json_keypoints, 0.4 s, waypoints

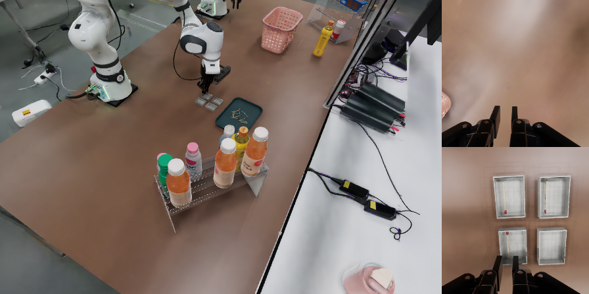R 384 -290 34, -12 1 -99, -8 -100 0, 16. L 320 124 292, 4 -7 -100, -80 -60 1, 18. Camera 888 -1139 884, -24 54 -81, 87 49 6
{"right": {"points": [398.0, -290.5, 153.2, 385.2, -272.0, 34.0, 382.5, -307.5, 34.1]}, "left": {"points": [315.1, 132.3, 411.7, 304.3, 112.9, 292.2, 335.0, 135.7, 291.8]}}

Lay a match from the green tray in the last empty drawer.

{"right": {"points": [427.1, -292.6, 188.7, 413.2, -274.1, 69.6, 410.5, -309.8, 69.7]}, "left": {"points": [315.1, 132.3, 411.7, 304.5, 113.0, 292.3, 334.8, 135.6, 291.9]}}
